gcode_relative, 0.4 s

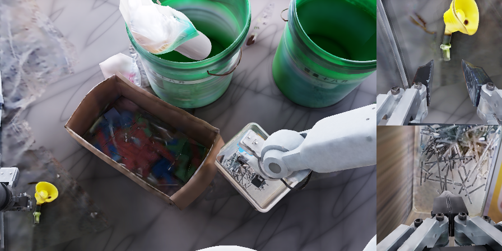R 275 -261 69, 3 2 -100, 60 -80 1, 1. L 337 350 103, 0 0 -100, -21 -98 0, 33. Camera 103 -26 1188, 31 -7 -95, -24 -97 0

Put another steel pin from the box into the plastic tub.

T1 G91 G1 X-6.2 Y-7.0 Z-16.3 A-0.3 B0.9 C-0.3 S0.0
T2 G91 G1 X0.0 Y0.0 Z0.0 A0.0 B0.0 C0.0 S31.6
